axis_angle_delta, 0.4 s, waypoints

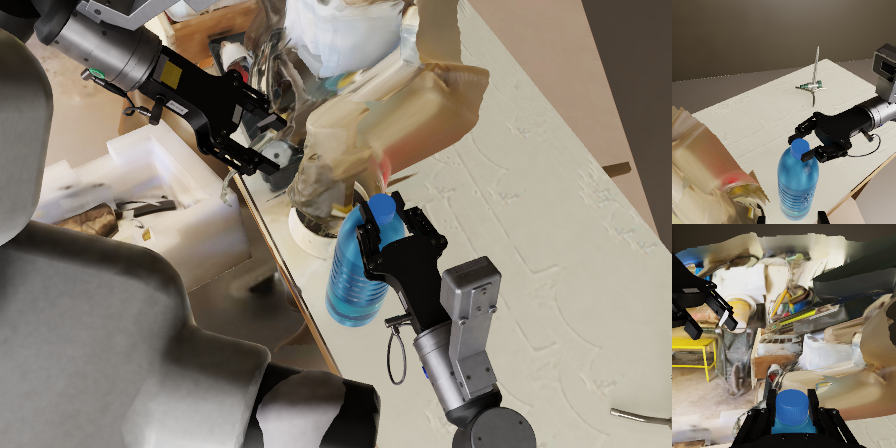R 276 -251 268, 82 57 7, 57 -82 0, 29. L 288 -120 324, 8 -79 -61, -100 -9 0, 50. Camera -92 -223 851, 50 2 -87, 21 -97 10

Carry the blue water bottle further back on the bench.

right position: 0.6 -1.8 2.1; rotation: 0.05 -0.06 -1.00 2.1; gripper: 0.0
left position: 0.0 0.0 0.0; rotation: -0.04 -0.38 -0.93 0.1; gripper: 5.0
